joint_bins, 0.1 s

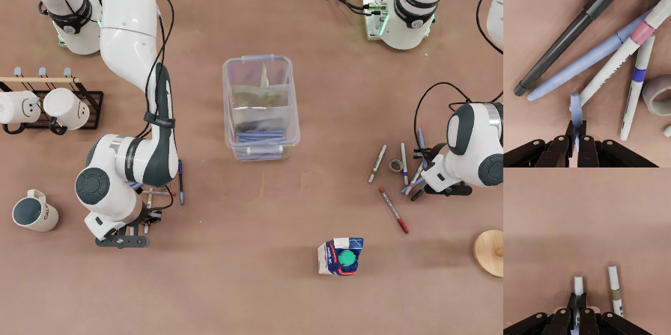R joints -114 -65 122 -90 63 118 -8, 632 -274 15, -1 1 -100, -3 -100 -1, 8. L joints -6 28 5 -121 0 121 3, 432 533 20, -48 2 -88, -6 -100 1, 8. Camera 860 38 1059, -35 -1 -94, 1 100 -2

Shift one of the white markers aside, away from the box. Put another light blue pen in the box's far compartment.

126 127 127 132 127 126 129 1 128 117 128 120 129 135 128 0
